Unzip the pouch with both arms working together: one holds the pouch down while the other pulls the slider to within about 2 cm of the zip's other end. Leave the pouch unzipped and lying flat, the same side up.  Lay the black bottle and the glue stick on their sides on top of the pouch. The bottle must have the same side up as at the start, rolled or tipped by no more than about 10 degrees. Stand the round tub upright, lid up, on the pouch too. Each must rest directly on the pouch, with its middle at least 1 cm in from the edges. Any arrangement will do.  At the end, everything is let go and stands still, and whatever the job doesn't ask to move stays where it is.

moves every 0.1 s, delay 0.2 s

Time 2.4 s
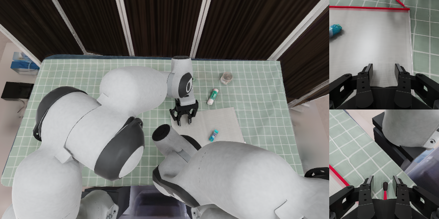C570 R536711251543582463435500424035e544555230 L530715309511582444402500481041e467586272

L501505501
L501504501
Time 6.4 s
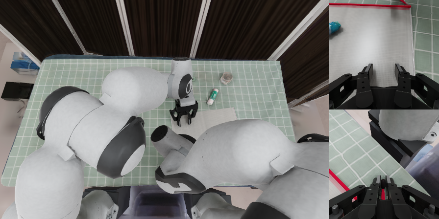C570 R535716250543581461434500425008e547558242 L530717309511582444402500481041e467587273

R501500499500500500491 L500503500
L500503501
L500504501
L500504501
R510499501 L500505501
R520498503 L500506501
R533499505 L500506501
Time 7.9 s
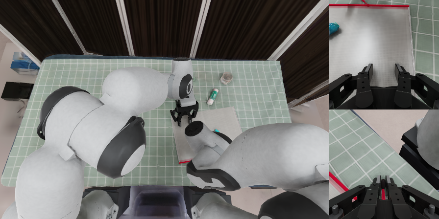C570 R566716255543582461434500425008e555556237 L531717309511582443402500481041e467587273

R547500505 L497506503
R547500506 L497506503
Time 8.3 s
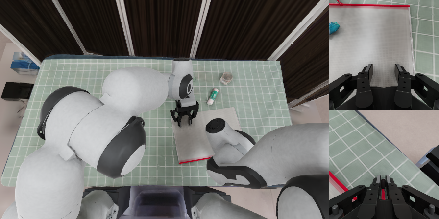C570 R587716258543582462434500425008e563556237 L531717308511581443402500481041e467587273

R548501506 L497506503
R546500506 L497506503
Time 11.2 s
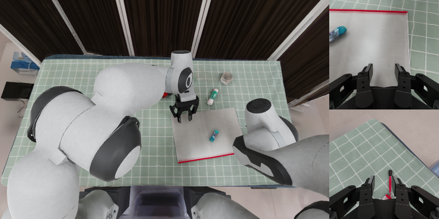C570 R610698279542585469440501420038e561554227 L529704313512582444402501481041e464582270

R485501565505493510512 L454474496505487502500
R485501565505492509507 L449483490507483502500
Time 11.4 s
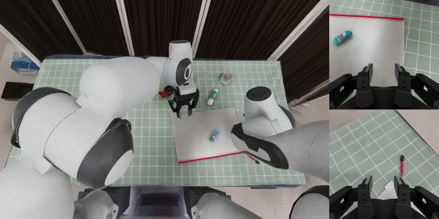C570 R607699293537589475444500417045e564555232 L524695316514583447403500474041e459575266

R484502566504492509512 L446490487508482503500
R484502566504492510507 L446491488508482503500
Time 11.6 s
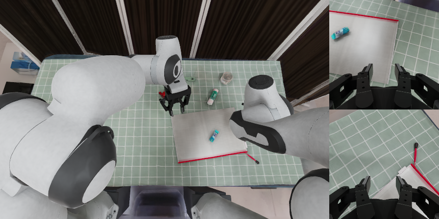C570 R605698303534592480448500415050e566556236 L516692315517585451406499466041e455570261

R484501566504492511512 L447488489507482504500
R485501566504493510507 L446489489507482504500
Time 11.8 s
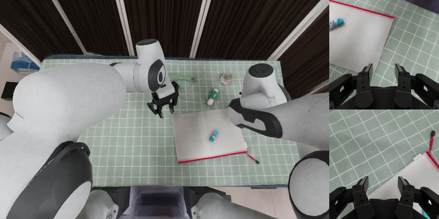C570 R602699320527595486454500411059e569560244 L501689313522589460413500450041e447561250

R485502565503493510512 L445490489506483505500
R484502566503492510507 L445489490506483506500
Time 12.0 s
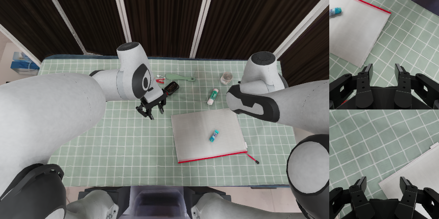C570 R600699331523597490458500409064e571562249 L493687312524591466419500442041e443558244

R484500566503492511512 L445489490505482506500
R484500565502492511507 L445488490506482507500
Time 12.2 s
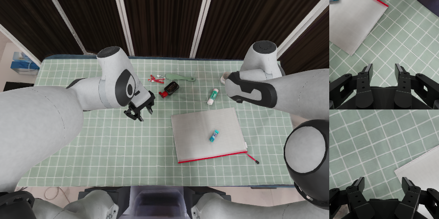C570 R597700348515599495465500406073e575568257 L478684310525594475430500429041e436554233

R486500557501493510510 L445489489505483507500
R488500550501494508505 L445489490504483507500
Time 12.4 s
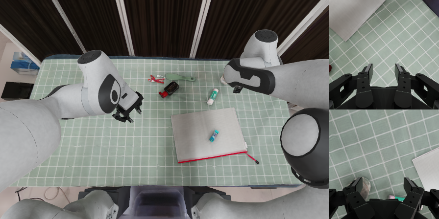C570 R595700358509600498469501405077e577573261 L470682309524595481437500422041e433553227

R493499526500497504500 L445489490503482507500
R495499508 L444489490504482508500
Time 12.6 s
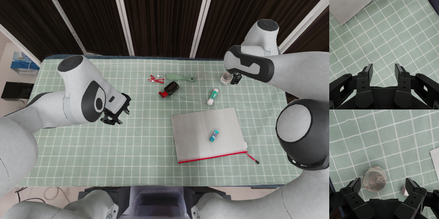C570 R592700372502600499475500403085e580580268 L456679306521597488451500413041e429552216

R497499497 L445488489503483509500
R498499498 L445489489502483509500
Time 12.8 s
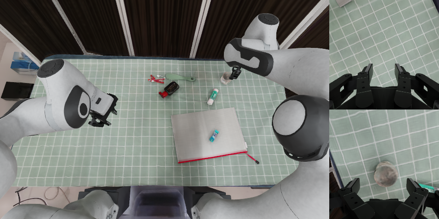C570 R592700374501600499475499403085e581582270 L447677305518598492461500408041e428553210

L444489490501482508500
L445488490501482508500
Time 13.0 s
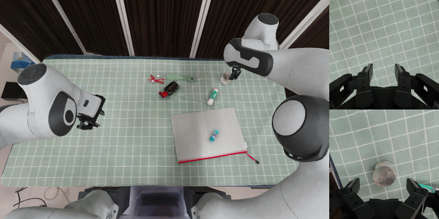C570 R592700374501600499475499403085e581582270 L432674303511599497476500403041e428554201

L450489490500484508500
L456491491500486507500
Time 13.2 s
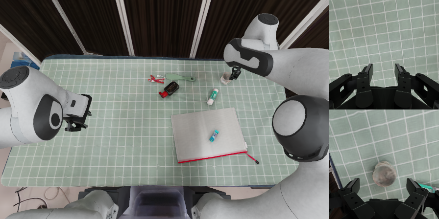C570 R591700374501600499475499403085e581582270 L420672301506600500490500401041e430555197

L476496496500493504500
L492499499
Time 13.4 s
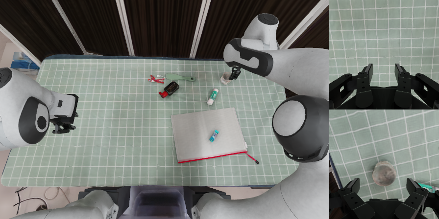C570 R591700374501600499475499403085e581582270 L411670300501600500501500400041e431555195

L503500501
hold
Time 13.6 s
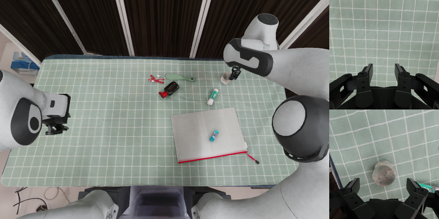C570 R591700374501600499475499403085e581582270 L409670300500600500502500400041e432555194

hold
hold
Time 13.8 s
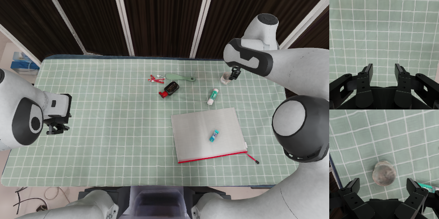C570 R591700374501600499475499403085e581581270 L409670300500600500502500400041e432555194

R499511500
R498522499501499501500
R498531500
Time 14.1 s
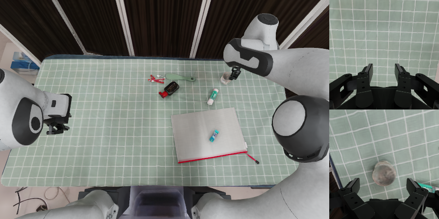C570 R591700374501600499475499403085e581582270 L409670300500600500502500400041e432555194

R500530500
R501522501
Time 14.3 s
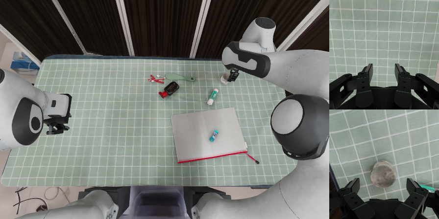C570 R590705373500600499476499403085e581583271 L409670300500600500502500400041e432555194

R500517502
R501510502500500499460
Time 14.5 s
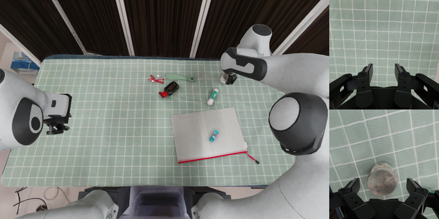C570 R590712373500600500476500403085e582586273 L409670300500600500502500400041e432555194

R501505502500500499460
R501500502500500500460
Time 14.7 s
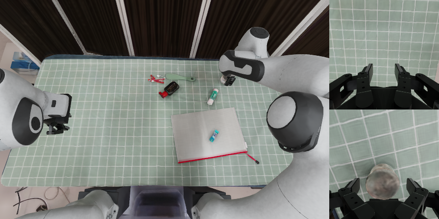C570 R590715373500600500476500403082e582588274 L409670300500600500502500400041e432555194

R500500501500500500460
R501500500500500500460
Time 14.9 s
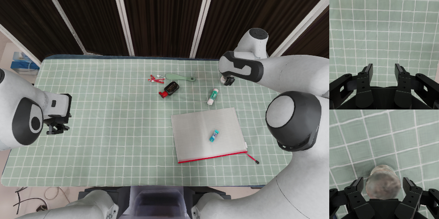C570 R590715373500600500476500403062e582588275 L409670300500600500502500400041e432555194

R500501500500500500460
R500488501500500500460
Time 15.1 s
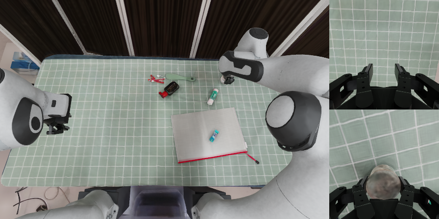C570 R591715373500600500476500403053e582588275 L409670300500600500502500400041e432555194

R500475501500500500460
R500465500
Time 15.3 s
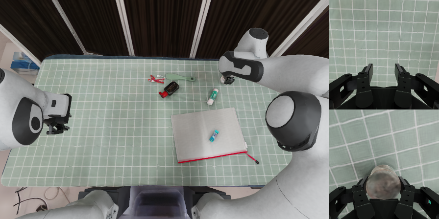C570 R591715373500600500476500403052e582588274 L409670300500600500502500400041e432555194

R499466498
R499484498
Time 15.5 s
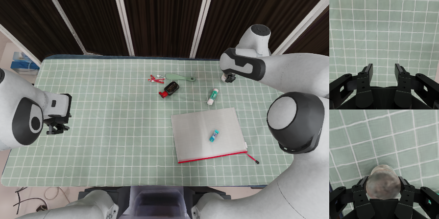C570 R591706374501600500476500403052e581584272 L409670300500600500502500400041e432555194

R499498498
R499503499
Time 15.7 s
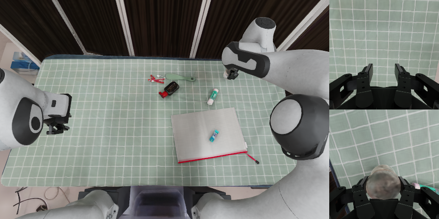C570 R591702374501600500476500403052e580582271 L409670300500600500502500400041e432555194

hold
hold
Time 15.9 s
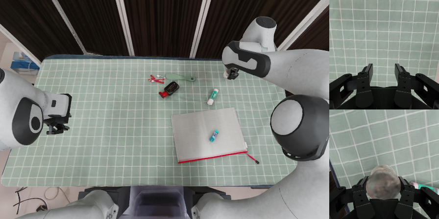C570 R590703373500600499476500403052e580582270 L409670300500600500502500400041e432555194

hold
hold
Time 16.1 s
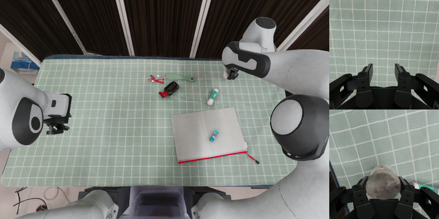C570 R591702374500600500476500403052e580582270 L409670300500600500502500400041e432555194

hold
R497500485
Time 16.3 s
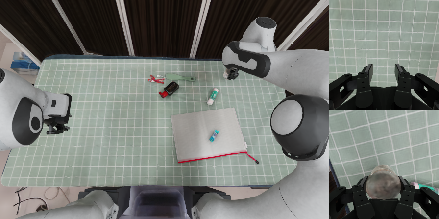C570 R591702374500600500476500403052e580582270 L409670300500600500502500400041e432555194

R493500469
R489498448
R486497439
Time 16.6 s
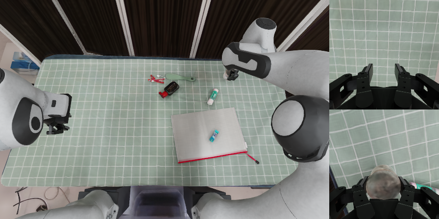C570 R589703368500600499476499403052e580578267 L409670300500600500502500400041e432555194

R485498434
R485498436
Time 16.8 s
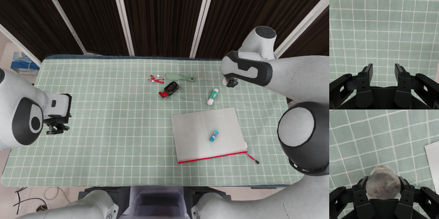C570 R587702359500600499476499403052e578574262 L409670300500600500502500400041e432555194

R486500438
R486500439
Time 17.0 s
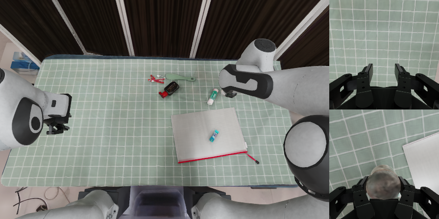C570 R584702345500600499476499403052e574567255 L409670300500600500502500400041e432555194

R488510450
R491519461
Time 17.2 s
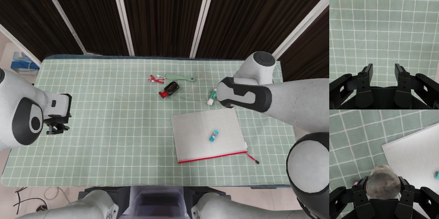C570 R580702332500600499476499403052e570562247 L409670300500600500502500400041e432555194

R496526481
R499526493
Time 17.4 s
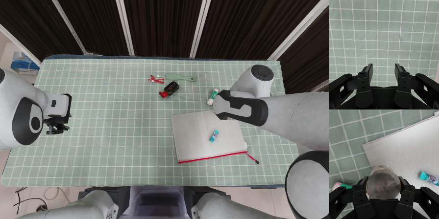C570 R578704322500600499476499403052e567559243 L409670300500600500502500400041e432555194

R501517502
R500509502
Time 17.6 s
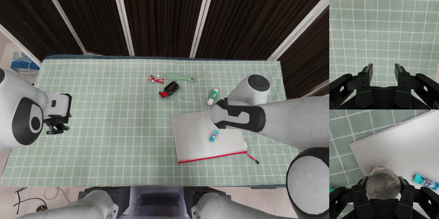C570 R577711318500600500476500403052e569561245 L409670300500600500502500400041e432555194

R501501502500500499528
R500501502500500499528
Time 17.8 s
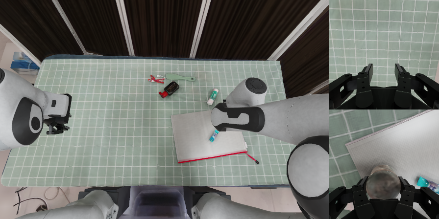C570 R577713318500600500476500403052e571562247 L409670300500600500502500400041e432555194

R500501501500500500528
R501501501500501500520
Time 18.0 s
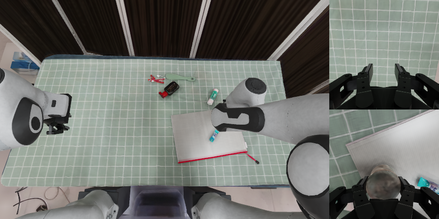C570 R577713318500600500476500403059e571562248 L409670300500600500502500400041e432555194

R501501501500501500511
hold
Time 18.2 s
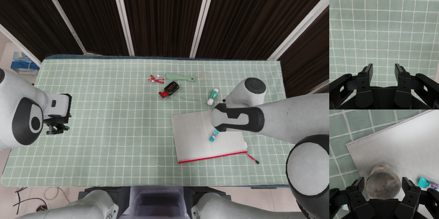C570 R577713318500600500476500403073e571562248 L409670300500600500502500400041e432555194

hold
hold
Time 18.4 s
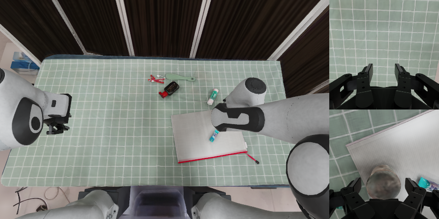C570 R577713318500600500476500403080e571562248 L409670300500600500502500400041e432555194

hold
hold
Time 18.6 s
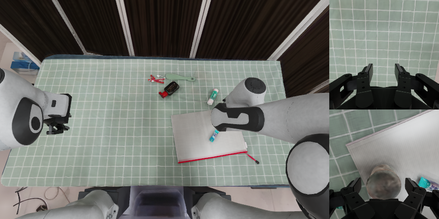C570 R577713318500600500476500403080e571562248 L409670300500600500502500400041e432555194

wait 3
R499488501
R498475501500499500500
R482464510500491500500
R468463518499485500500
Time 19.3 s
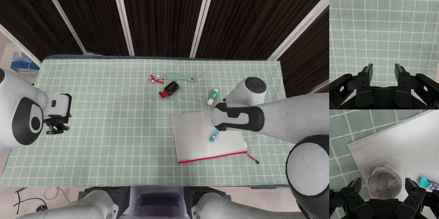C570 R577709320500600500476500403080e568560245 L409670300500600500502500400041e432555194

R450482529499480501500
R447496534499477501500
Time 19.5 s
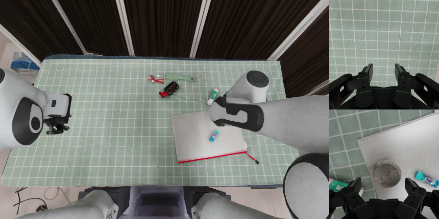C570 R570701323501600501487501401080e565558242 L409670300500600500502500400041e432555194

R446506535499476501500
R447504535499476500500
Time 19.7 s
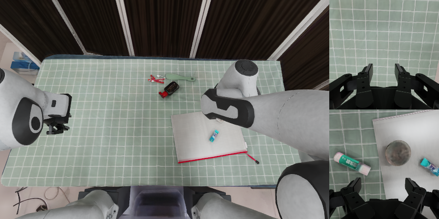C570 R559700331500600501505501400080e563559245 L409670300500600500502500400041e432555194

R447499537499476500500
R446499537499476500500
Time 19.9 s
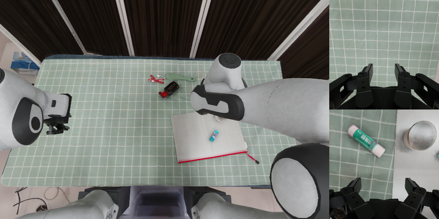C570 R550701336500600500519500402080e564562250 L409670300500600500502500400041e432555194

R447502536499476500505
R448502537500476500505
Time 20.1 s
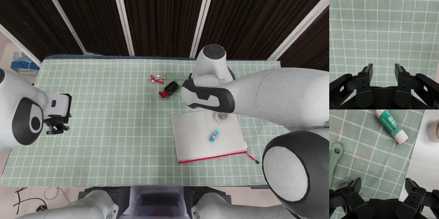C570 R536701346500600500541500409080e563567258 L409670300500600500502500400041e432555194

R455500531499480500500
R464499525499484500500
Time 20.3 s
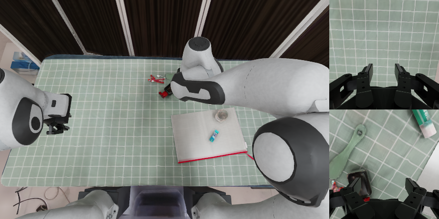C570 R525702354500600501557501418085e561571264 L409670300500600500502500400041e432555194

R484499513499491499500
R496500504
